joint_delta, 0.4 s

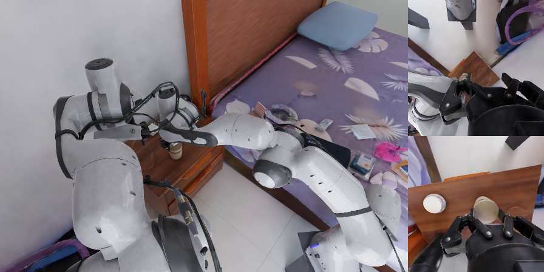R joints 50 64 -1 -46 1 110 14, 509 307 73, -1 0 -100, -57 82 0, 73. L joints 4 -39 14 -143 9 104 12, 326 439 345, 0 0 -100, -1 100 0, 89. Camera -208 215 1053, 62 -5 -79, -7 -100 0

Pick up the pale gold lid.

R501474498527497447498460
